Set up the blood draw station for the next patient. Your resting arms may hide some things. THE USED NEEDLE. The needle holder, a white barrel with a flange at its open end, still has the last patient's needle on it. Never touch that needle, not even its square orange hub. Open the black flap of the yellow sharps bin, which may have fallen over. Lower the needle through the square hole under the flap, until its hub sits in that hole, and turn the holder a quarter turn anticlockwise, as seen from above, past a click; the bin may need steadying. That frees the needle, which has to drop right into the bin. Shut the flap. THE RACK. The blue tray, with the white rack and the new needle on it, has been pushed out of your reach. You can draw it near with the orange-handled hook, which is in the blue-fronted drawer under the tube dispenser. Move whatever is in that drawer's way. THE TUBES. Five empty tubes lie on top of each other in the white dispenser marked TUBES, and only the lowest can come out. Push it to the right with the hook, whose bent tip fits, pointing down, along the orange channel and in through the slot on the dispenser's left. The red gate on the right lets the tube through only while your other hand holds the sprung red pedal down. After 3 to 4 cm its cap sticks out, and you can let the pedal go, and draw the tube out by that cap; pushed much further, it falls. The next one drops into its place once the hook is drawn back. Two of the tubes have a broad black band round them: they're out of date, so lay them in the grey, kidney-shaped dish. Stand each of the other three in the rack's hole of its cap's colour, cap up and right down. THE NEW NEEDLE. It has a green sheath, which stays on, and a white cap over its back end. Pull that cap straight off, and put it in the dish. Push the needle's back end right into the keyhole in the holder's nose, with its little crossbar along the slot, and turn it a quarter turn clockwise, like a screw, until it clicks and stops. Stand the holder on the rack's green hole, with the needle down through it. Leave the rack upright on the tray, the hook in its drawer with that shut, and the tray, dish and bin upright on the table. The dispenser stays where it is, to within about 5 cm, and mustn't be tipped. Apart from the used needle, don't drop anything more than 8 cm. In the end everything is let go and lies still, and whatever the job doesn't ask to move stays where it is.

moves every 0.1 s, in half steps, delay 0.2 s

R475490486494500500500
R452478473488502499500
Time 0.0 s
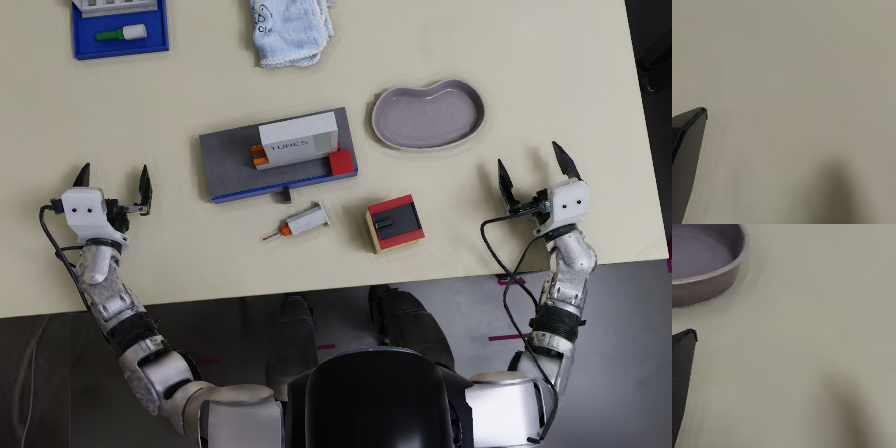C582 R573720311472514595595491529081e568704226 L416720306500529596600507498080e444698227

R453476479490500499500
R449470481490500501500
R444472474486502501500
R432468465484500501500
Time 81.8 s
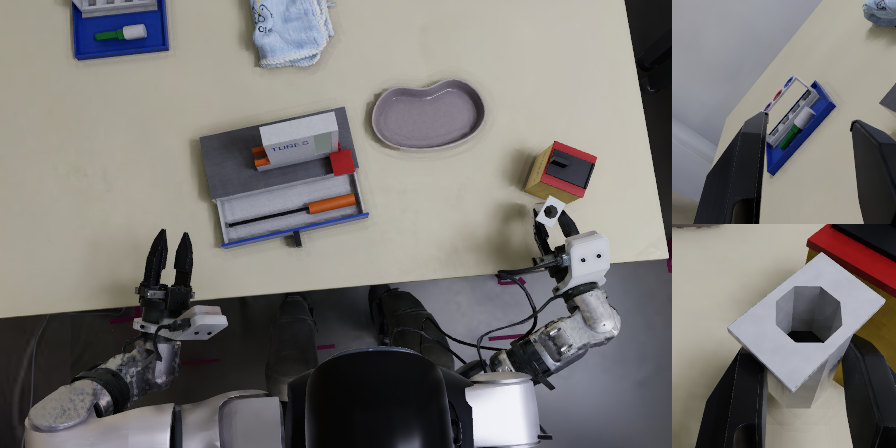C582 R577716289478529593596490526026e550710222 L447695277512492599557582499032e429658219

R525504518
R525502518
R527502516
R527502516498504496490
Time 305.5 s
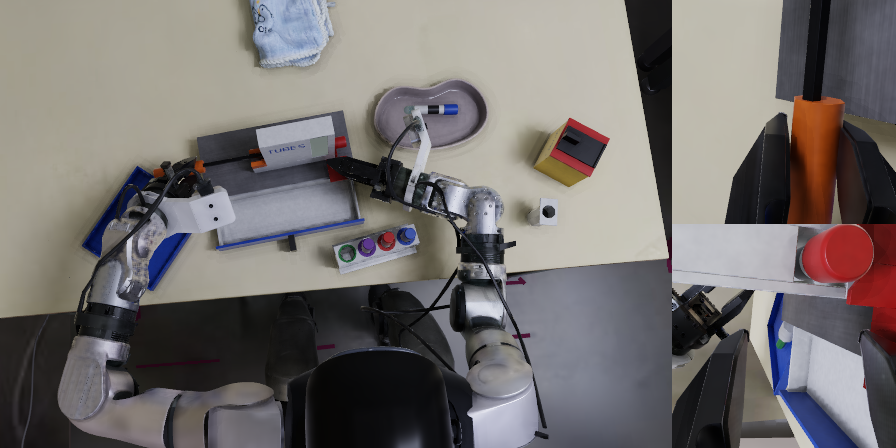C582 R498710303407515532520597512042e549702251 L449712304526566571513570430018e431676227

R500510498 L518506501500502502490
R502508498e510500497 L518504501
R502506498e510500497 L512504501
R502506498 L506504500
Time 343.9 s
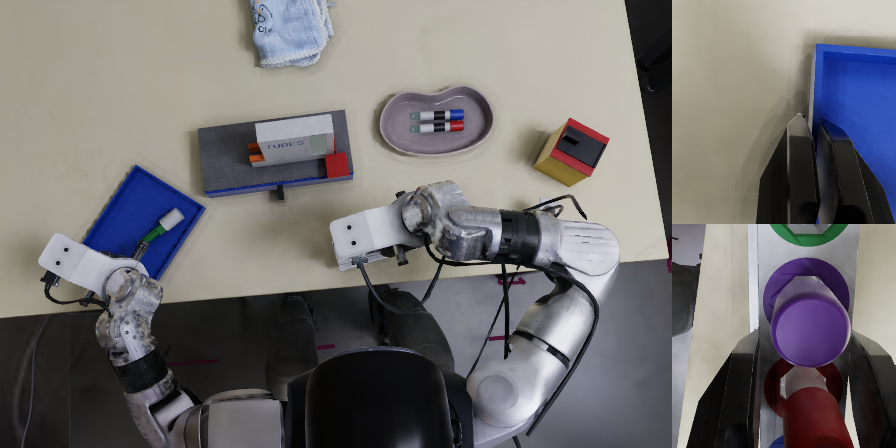C582 R516712275468594490472501596030e568663265 L408727272445574538556499583003e444699214

L503510488496534498498
L507510490496534498498
L512510493496532498498
L516510495496532498498
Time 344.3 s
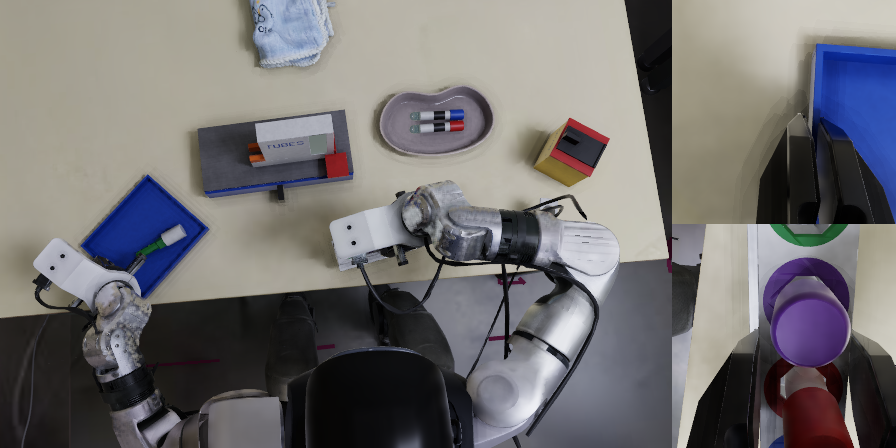C582 R516712275468594490472501596030e568663265 L407727271451574546568500573003e442696209

L520510497496534498498
L524510500496534498498
L526510500496534498498
L526510500496534498498
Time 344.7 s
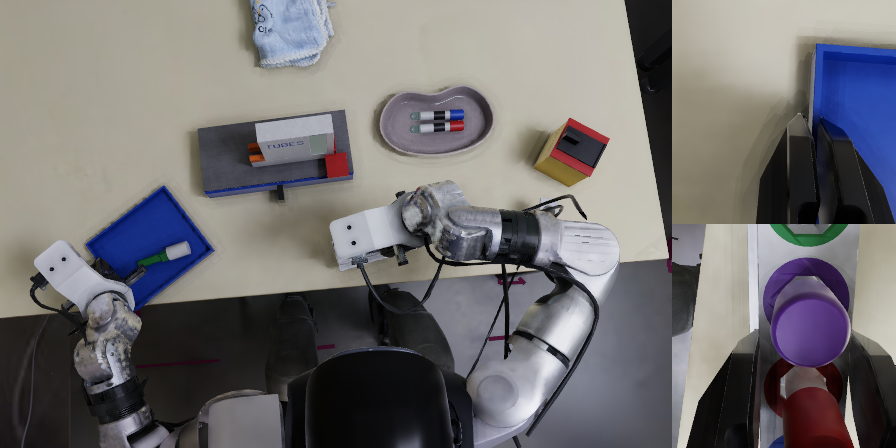C582 R516712275468594490472501596030e568663265 L408727271460574554580500560003e440692205

L532510500496534498498
L536510502496532498498
L548510505496532498498
L556510506496532498498
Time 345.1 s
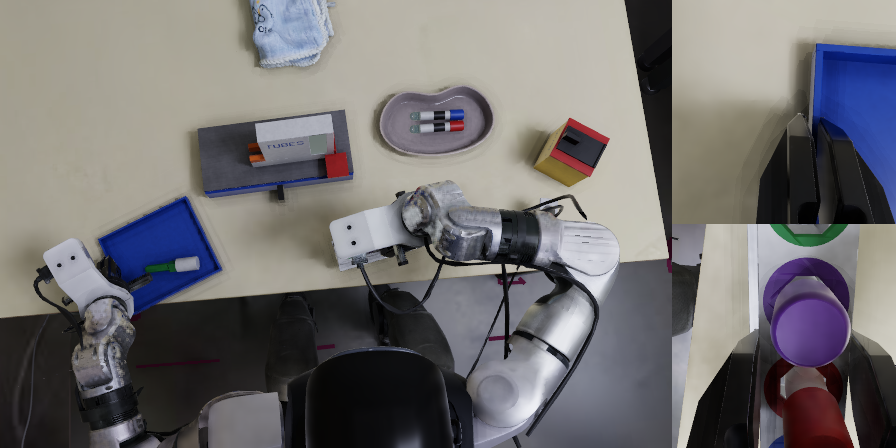C582 R516712275468594490472501596030e568663266 L412727272471574561590500543003e438688203

R489500509500506500490 L566510506496532498498
R479500521500510500490 L568510506496530498498
R468500532500518502490 L572510507496524498498
R463500540500522502490 L574510507494520498498
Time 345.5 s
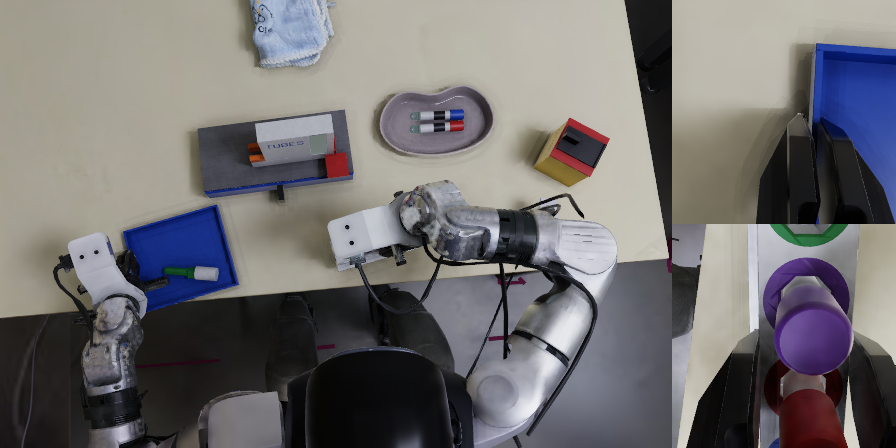C582 R514712276468594490473501596030e566664267 L423727275484574566597500523003e437687203

R461498542500524500490 L576510507494516498498
R461496546500524500490 L578510505494512496498
R478498531500518500490 L580512503496508496498
R495500518500510500490 L582512501496508496498
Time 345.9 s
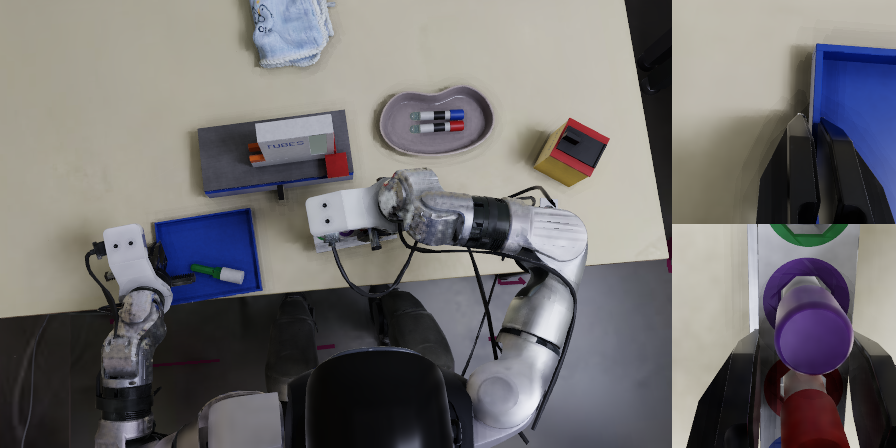C582 R506712282466594494485501599030e559665270 L434727278490574567599502514003e438689205

R502498506 L582510501494506496498
L582510499494506496498
L582512497494504496498
L582512497494504498498
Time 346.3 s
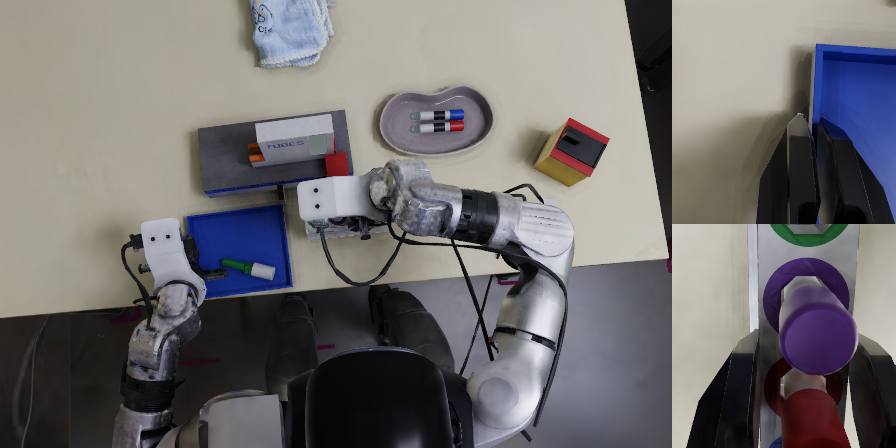C582 R505712284466594495489501599030e557666271 L446727280491573567599501512003e441695208

L558510496494504498498
L555510494494506498498
L553510493494506498498
L558512496494506496498
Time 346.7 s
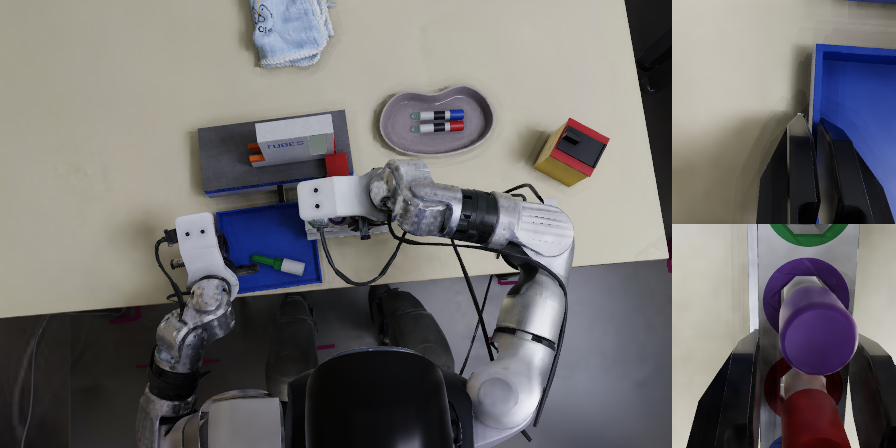C582 R505712284466594495489501599030e557665271 L455727281490573567599502513003e446700212

L543510493494506496498
L539510493494506496498
L539510493496506498498
L540510495496508498498
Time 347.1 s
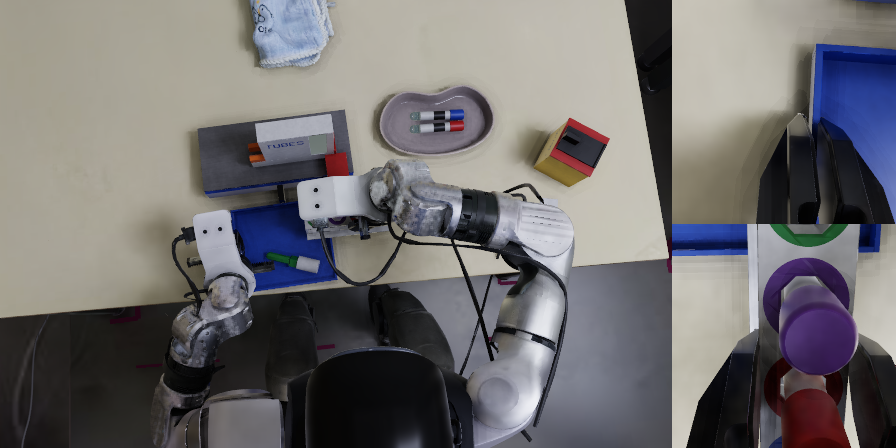C582 R505712284466594495489501599030e557665271 L461727282490574567599501514003e448702214

L536510494496508498498
L534510494494506498498
L533510492494506498498
L533510492494506498498
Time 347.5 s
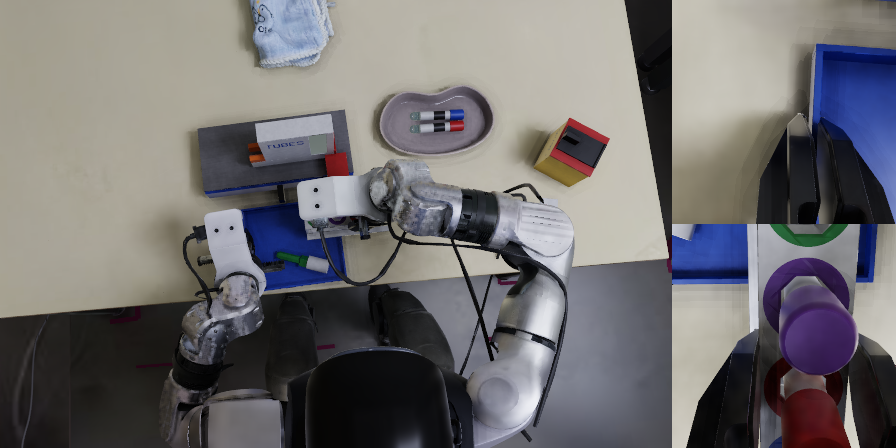C582 R505712284466594495489501599030e557665271 L465727282491574567599501513003e450704216

L529510492496506498498
L527510492496508496498
L521508491496508498498
L521508491494508496498
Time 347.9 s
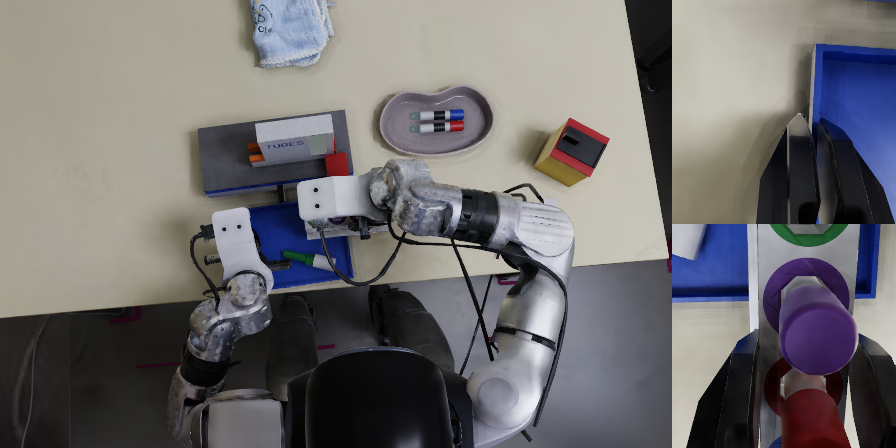C582 R505712284466594495489501599030e557665271 L467727282490574567599501513003e452705217

L519510491494506498498
L519510491496506498498
L517510491496506498498
L519508491496506498498
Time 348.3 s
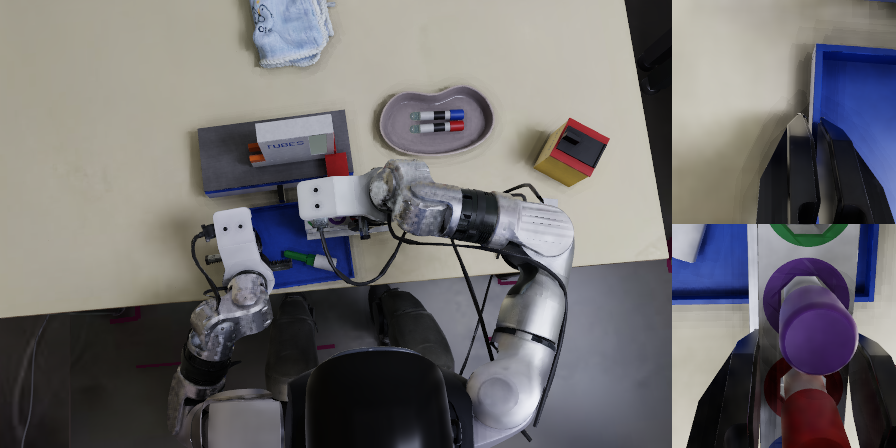C582 R505712284466594495489501599030e557665271 L467727282490574567599501513003e452705217

L517508491496506498498
L519510491496508496498
L519510491496508496498
L517508491494506498498
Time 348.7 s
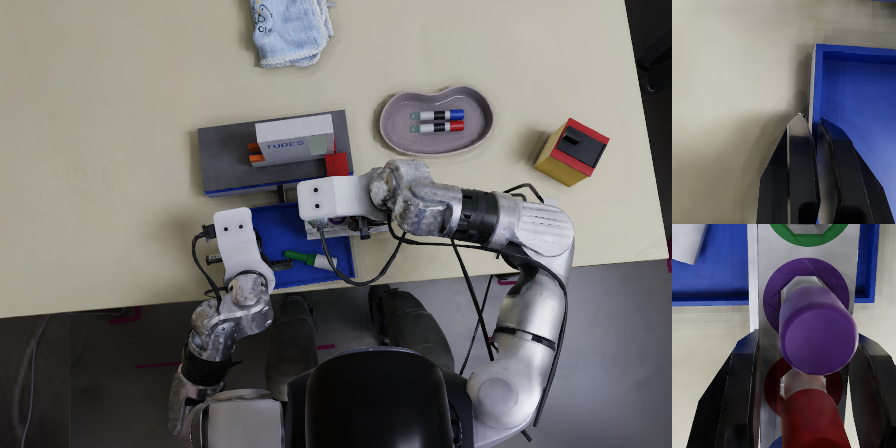C582 R505712284466594495489501599030e557665271 L467727283490574567599501513003e452705217

L517508491494506498498
L515510491494506498498
L515510491496506498498
L515510491496506498498
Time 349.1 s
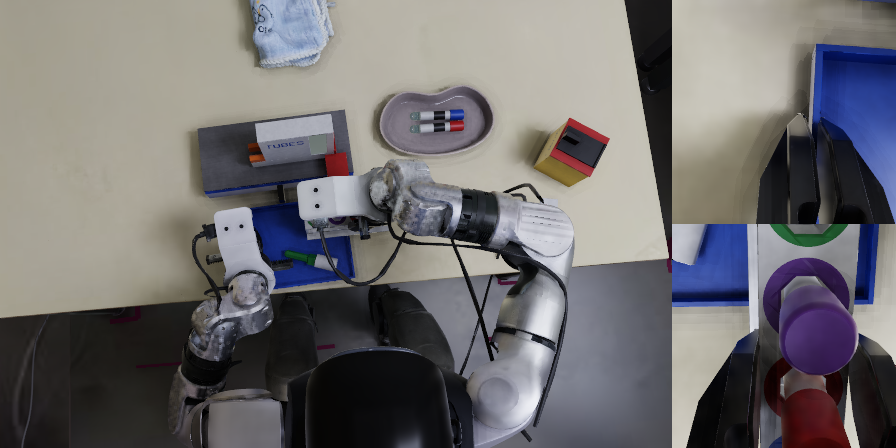C582 R505712284466594495489501599030e557665271 L467727283491574567599501513003e452705217

L515510491496506498498
L515508491496506498498
L515508491496506498498
L515510491496506498498
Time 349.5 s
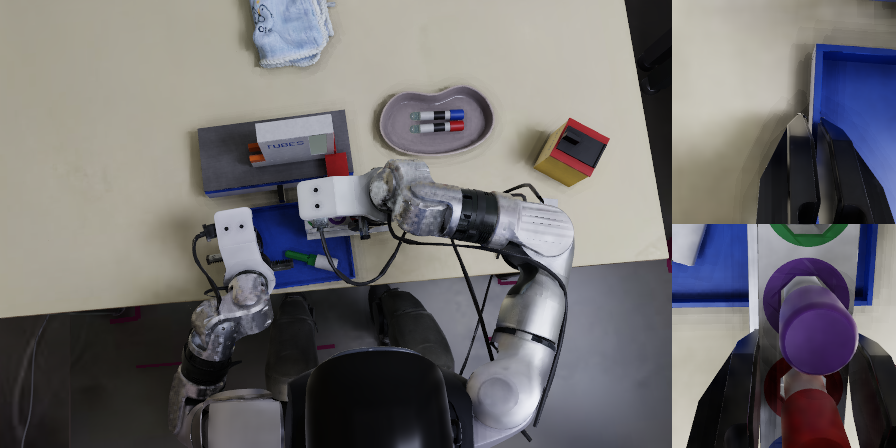C582 R505712284466594495489501599030e557665271 L467727283491574567599501512003e452705217

L515510491496506498498
L515508491496506498498
L515508491494504498498
L515510491494504498498
L515510491496506498498
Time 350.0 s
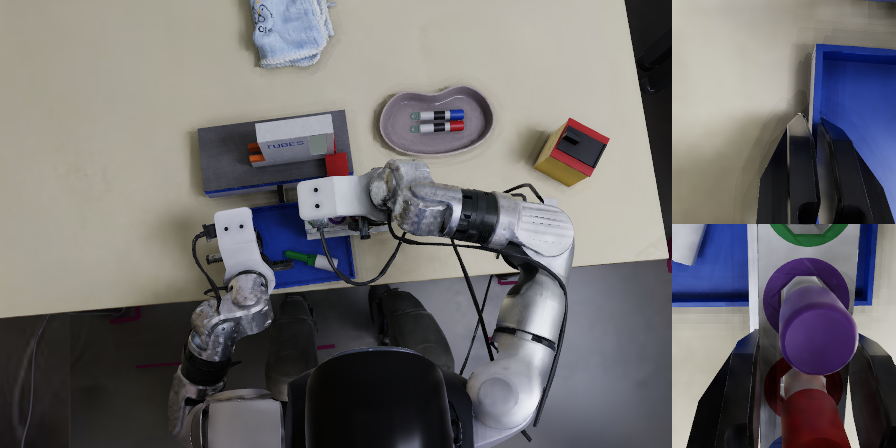C582 R505712284466594495489501599030e557665271 L467727283491574567599501512003e452705217

L515510491496506498498
L515508491496506498498
L515508491494506498498
L515510491494506498498
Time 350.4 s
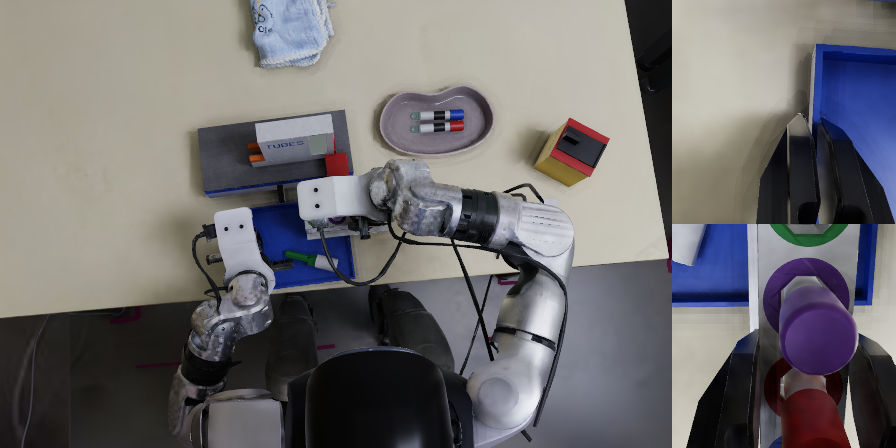C582 R505712284466594495489501599030e557665271 L467727283491574567599501512003e452705217

L508506495498504498524
L504502498500502500524
L504500498500500500516
L506502496
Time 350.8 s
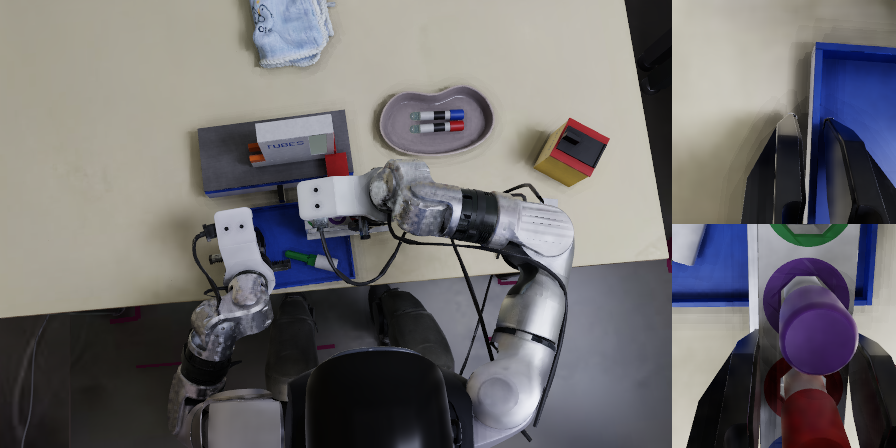C582 R505712284466594495489501599030e557665271 L467727283491574567599501512024e452705217

L510502497
L512504497498504496500
L513490489498504496500
L511478479498506496500
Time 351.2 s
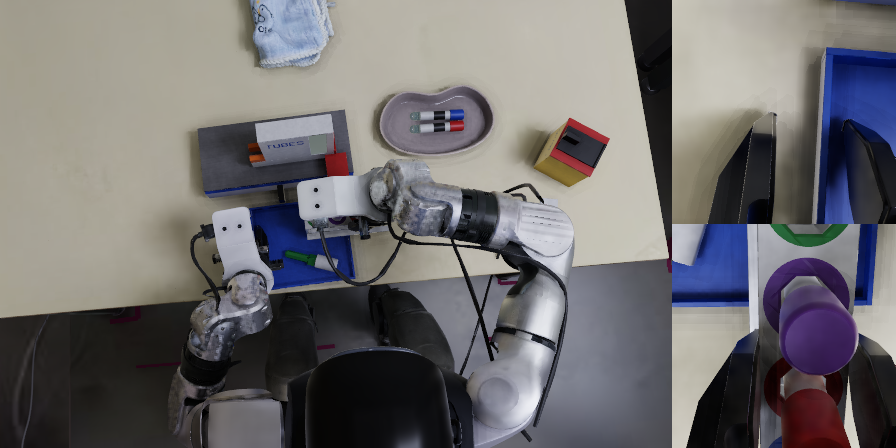C582 R505712284466594495489501599030e557665271 L466727283489573567599502514026e452705217

R488502501 L512466471498510496500
R474502500 L508462468498512496500
R460502499 L501466478502520496500
R456504499500498500490 L493470486504528494500
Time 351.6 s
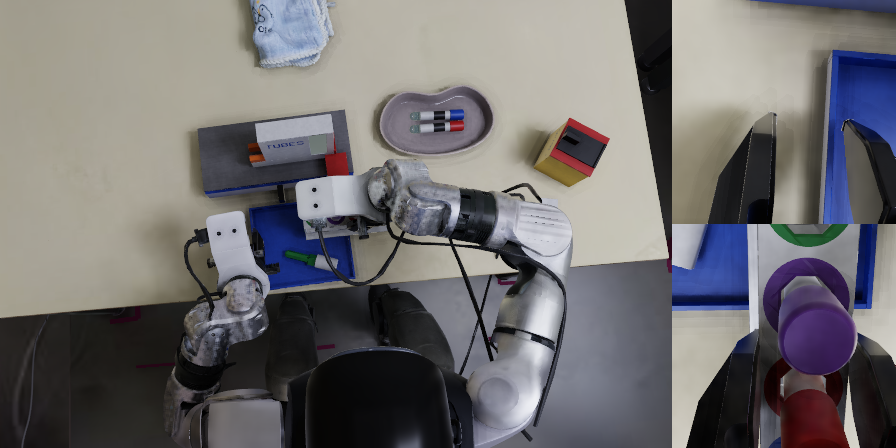C582 R503712284466594495489501599030e554666271 L465721280490572568599502513026e449703216

R454504501 L482474495509536493500
R454504503 L476474500511540493500
R460510503 L466474506512538495500
R466512504 L464474506514538497500e465448458
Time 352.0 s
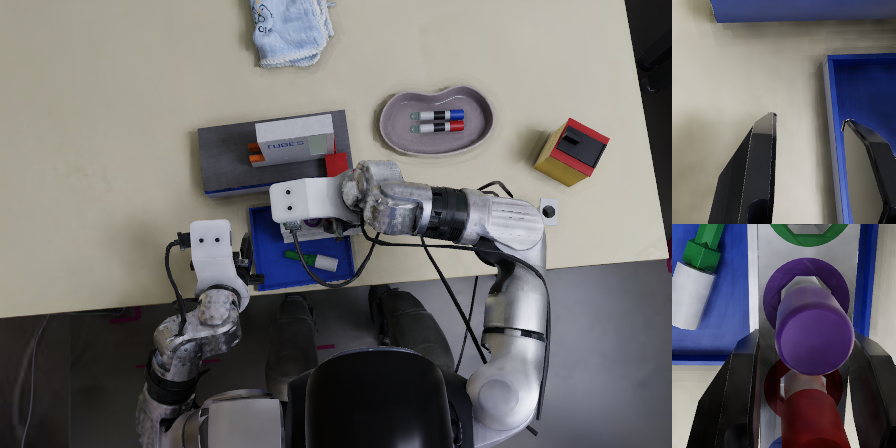C582 R494712283465593493487502599030e547666272 L462715279507568573600497494026e443697212

R470516504 L464472504514536497500e465440458
R470518502 L468464506516536495500
R482514503 L476454504516538493500
R494506504 L478450501516536493500
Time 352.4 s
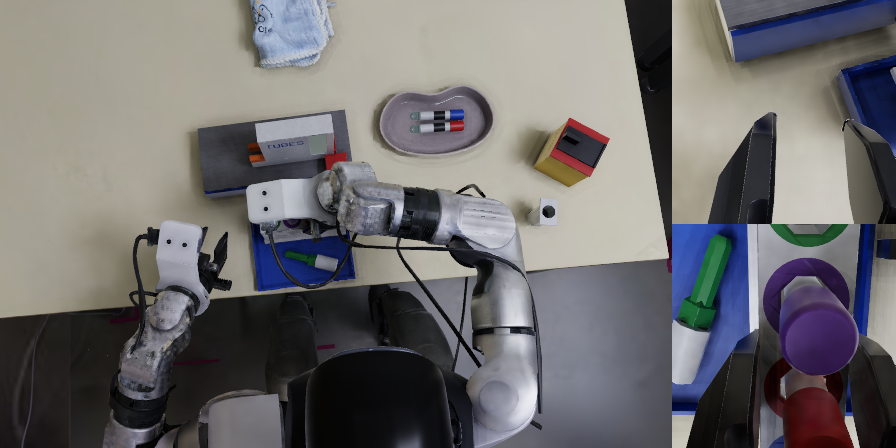C582 R488714283465594494488503599030e541667272 L456710280525562574595496470026e438689206

R500504504 L480452497514534495500
L482458495512528495500
L484466495508522497500
L488482495504512496500
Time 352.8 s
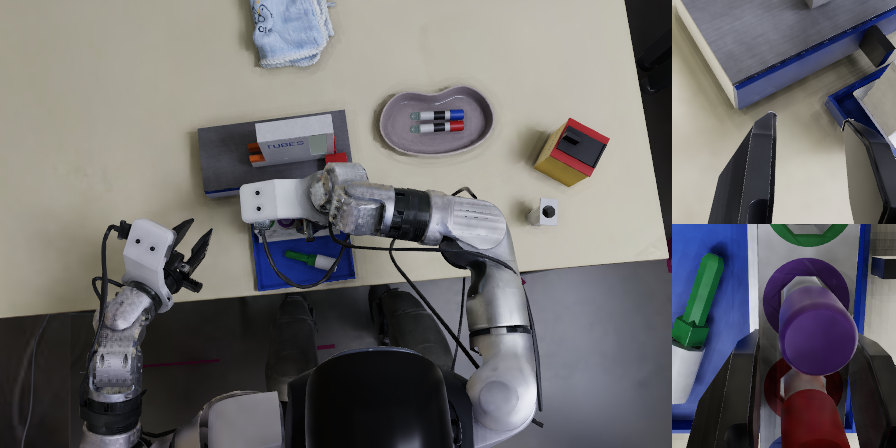C582 R487715284465594494489502599030e539668272 L453702280542554573588497452026e435683204

L490488495502510498500
L490488493502510498500
L488488493502510498500
L488488495502510496500
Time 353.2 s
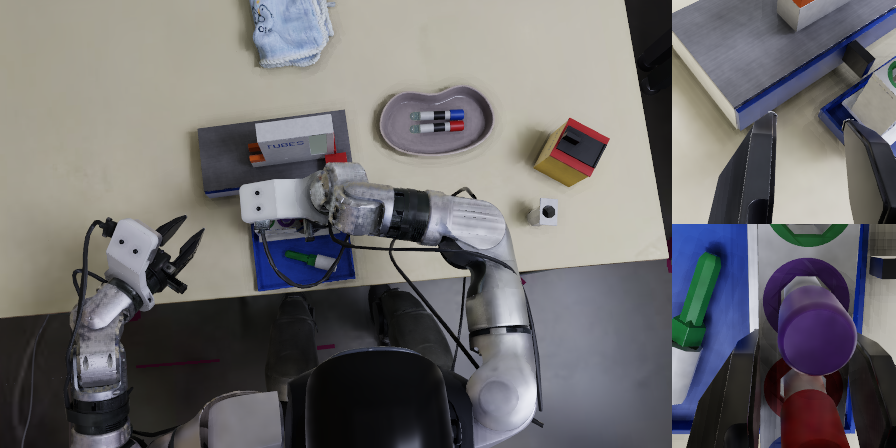C582 R487715284466594495489502599030e539668272 L452697280550550571582498443026e434681204

L490488495502510496500
L490486495502510498500
L492490495500506498500
L494496498
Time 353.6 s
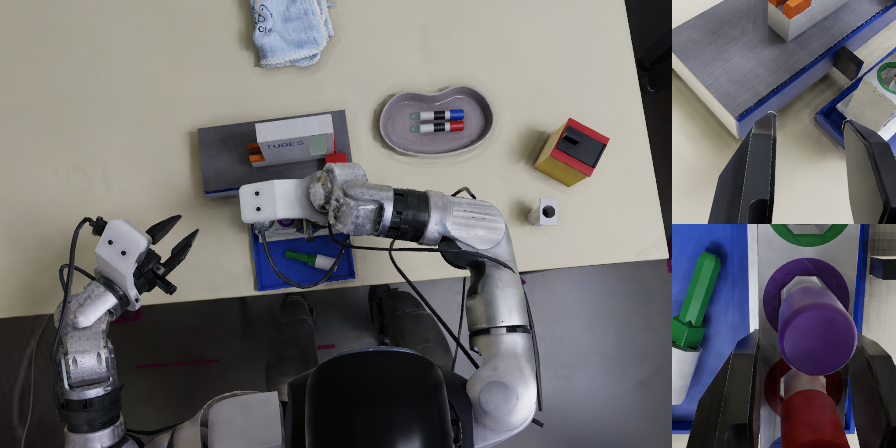C582 R487715284466594495488501599030e539668272 L451694279556548568577499436026e433680205

L496500498
L496500498
L496502498
L496502498
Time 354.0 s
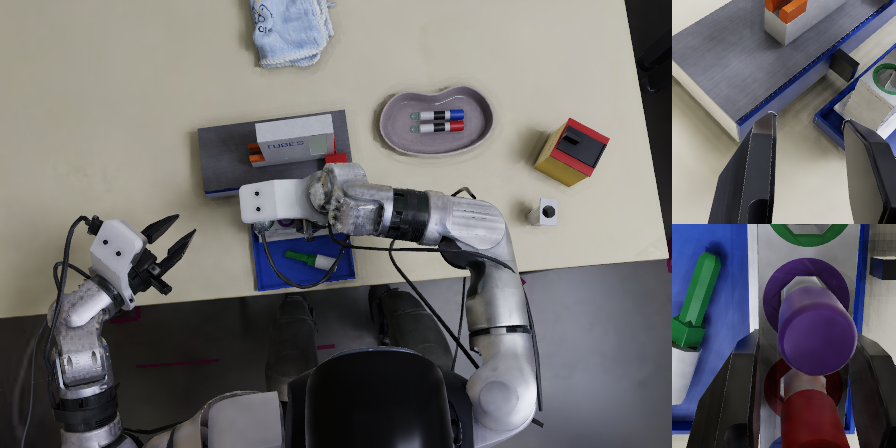C582 R487715284466594495488501599030e539668272 L450694279557547567576500436026e433679205

L496502498
L496502498
L496502498
L496502498
L496502498
L496502498
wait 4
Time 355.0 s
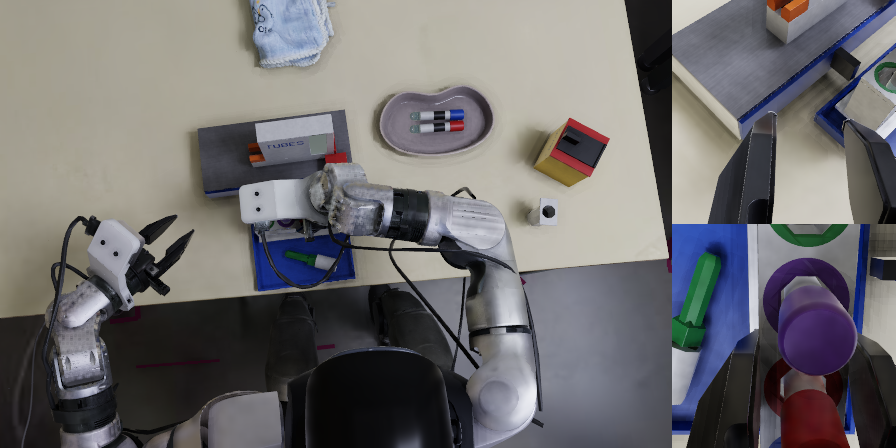C582 R487715284466594495488501599030e539668272 L450694279557548567577499436026e433679205

R500504500
R500510498
R500516500
R502520500
R502516500
R502516502
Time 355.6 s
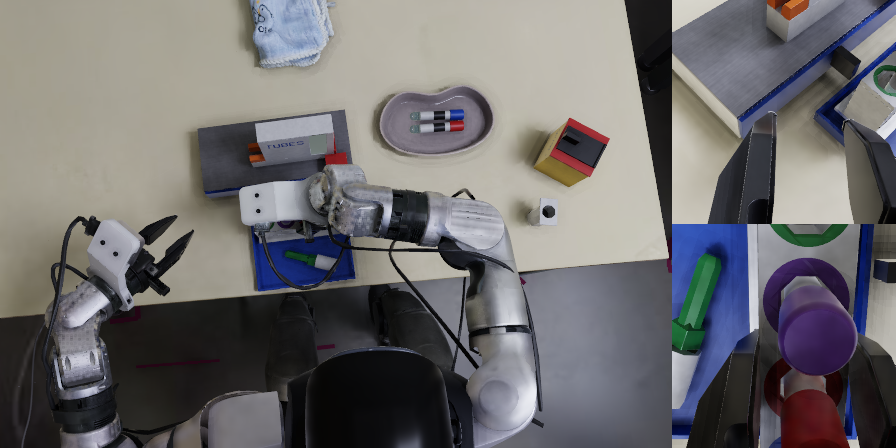C582 R487717283466594495487501599030e539669272 L450694279557548567577499436026e433679205

R502518500
R502514500
R502508500
R502504502
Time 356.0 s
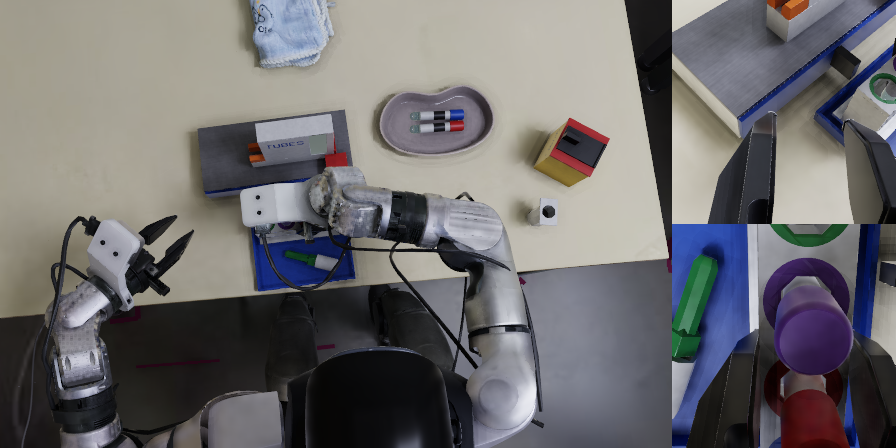C582 R487719284466594495488501599030e539670272 L450694279557548567577499436026e433679205

R502504500
R502504500
R502504500
R502504500
R502504500
R502504500
R502504500
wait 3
R500502500500498500515
R500502500500498500515
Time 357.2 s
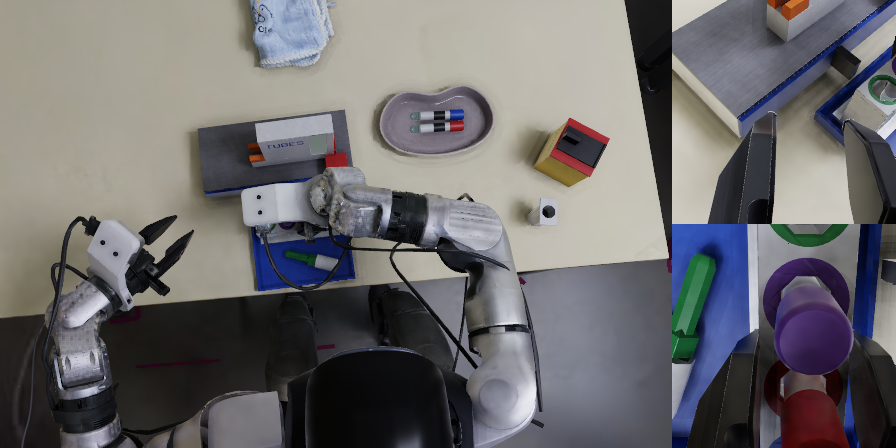C582 R487720284466594495488501599030e539671272 L450694279557548567577499436026e433679205

R502502500500500498511
hold
hold
hold
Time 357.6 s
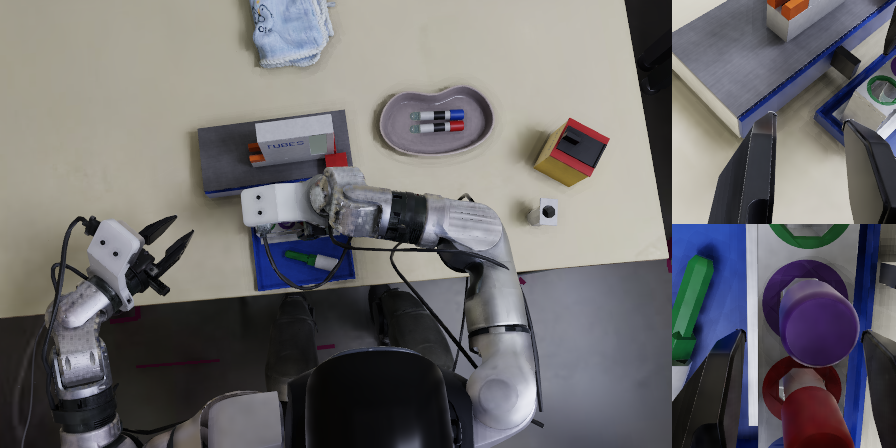C582 R487720284466594495487501599044e539671272 L450694279557548567577499436026e433679205

hold
hold
hold
R506484500
R510470501
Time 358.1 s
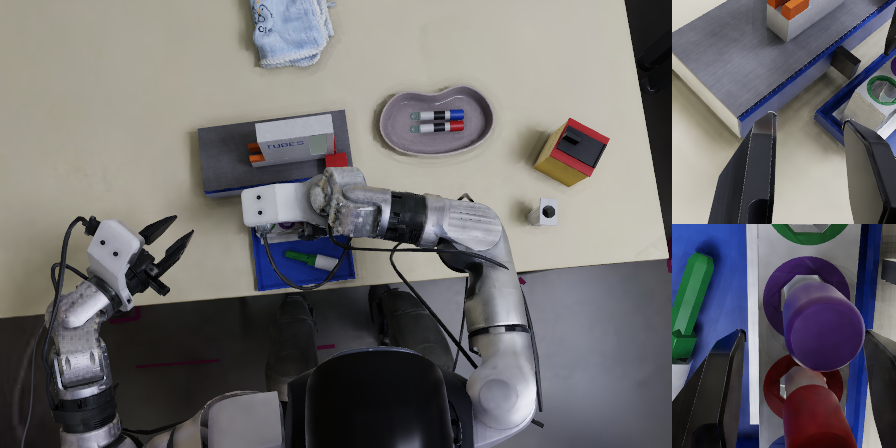C582 R487720284466594495488501599044e539670272 L450694279557548567577499436026e433679205

R514452499
R516444497
R526440496496502506500
R534438496495504508500
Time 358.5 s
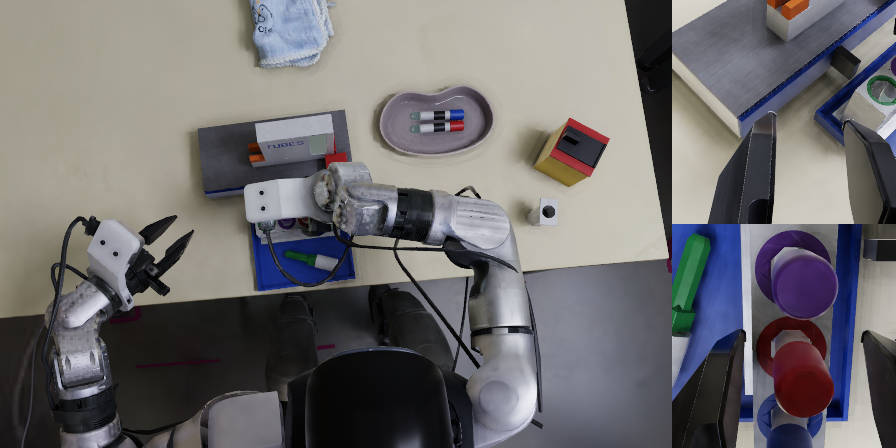C582 R490713285467594497488499599044e542666272 L450694279557548567577499436026e433679205

R550430497497510514500
R560422498499514518500
R568422496499518520500
R569426494499518522500
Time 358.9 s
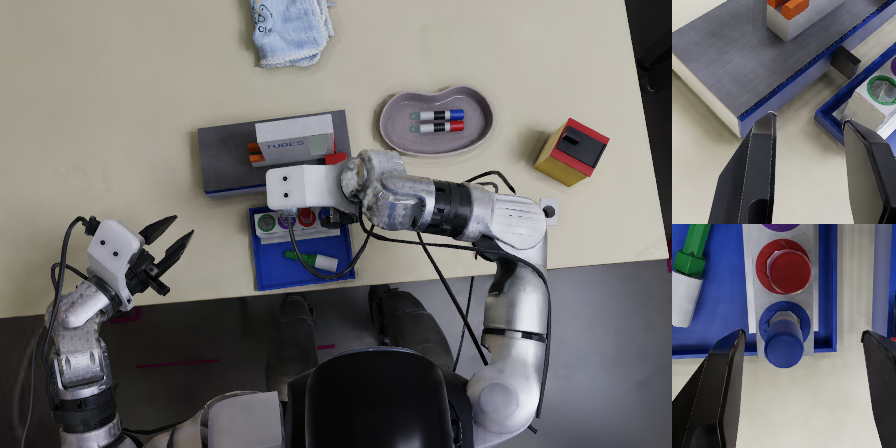C582 R497703287462593499494499600044e550662272 L450694279557548567577499436026e433679205

R549462481499518522500
R528494470499516522500
R501528456499512518500
R491544459503514514500
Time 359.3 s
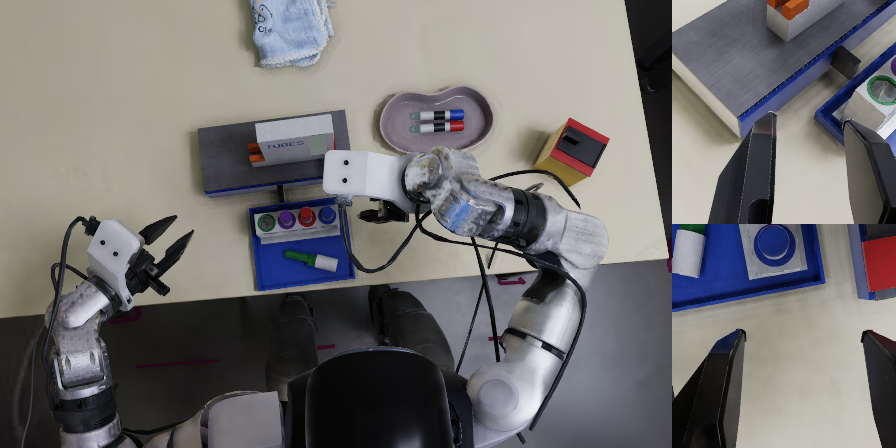C582 R509694286452588504507500600044e563661268 L450694279557548567577499436026e433679205

R485548461503512512500e503566484
R487552457501510510500
R483554455501508512500
R481552455501508512500
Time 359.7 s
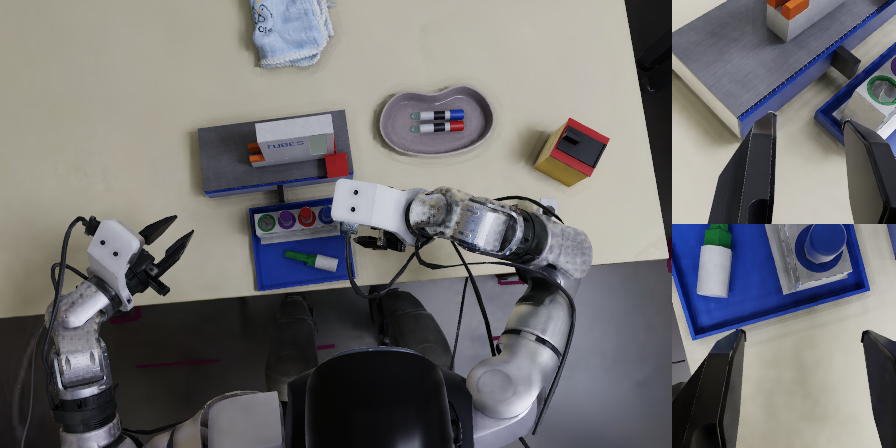C582 R508702279446583509516500599044e565675265 L450694279557548567577499436026e433679205

R490532473502506506500
R490526475502504506500e519506483
R493528478e527498484
R488532467496502506500
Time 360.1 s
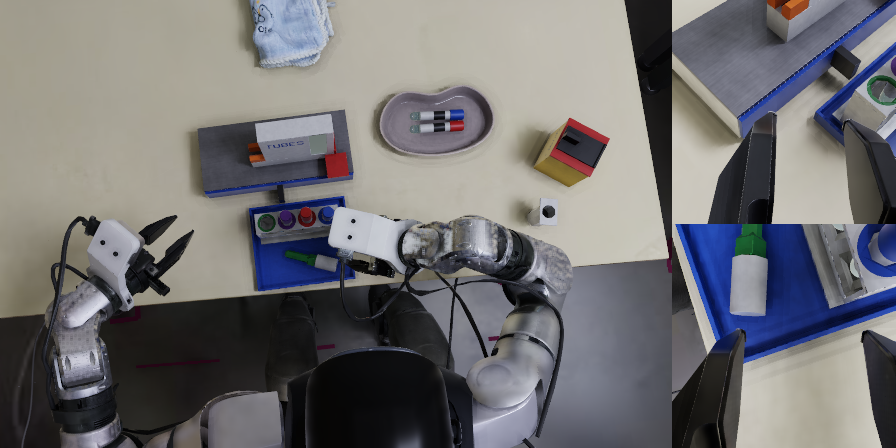C582 R505711274442580515522498597044e565686260 L450694279557548567577499436026e433679205

R486528471495500508500
R491522479498502506500
R495518486e515498491
R495516484500502502500e512492495
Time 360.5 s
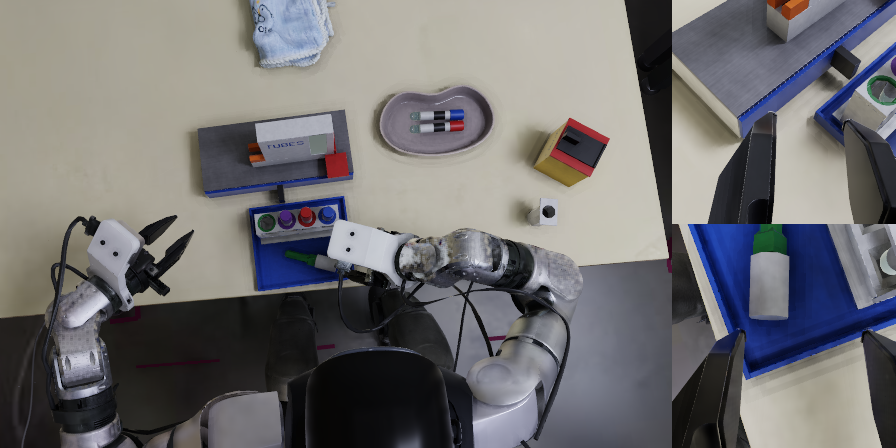C582 R504716270440579515524500597044e567686258 L450694279557548567577499436026e433679205

R495516484
R491516479496500504500
R495516480496500504500
R497510486
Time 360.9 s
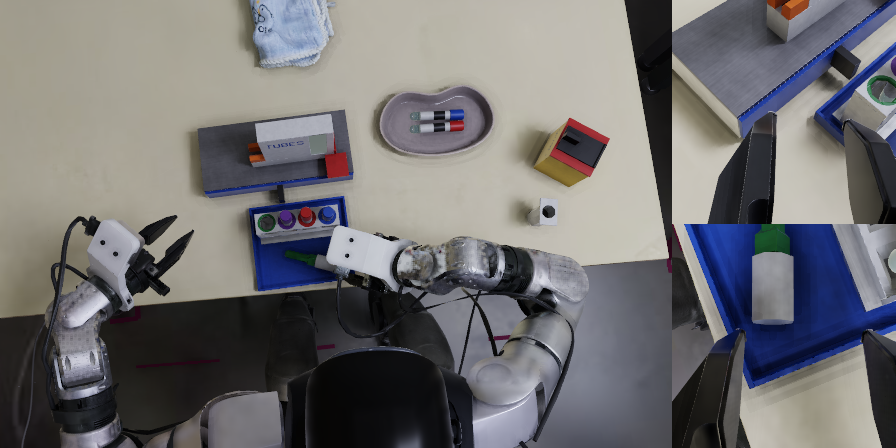C582 R503718269440578517525499597044e569686257 L450694279557548567577499436026e433679205

R497504490
R499502492
R499502490
R499502490
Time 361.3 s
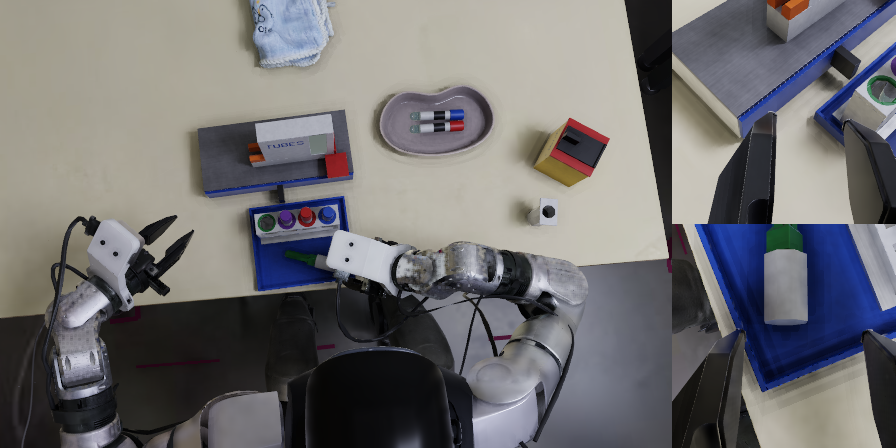C582 R503719268439577517526499597044e569688256 L450694279557548567577499436026e433679205

R499502490
R499502490
R499502490
R499502490
R499502492
R498502494
R500502494
R500502494
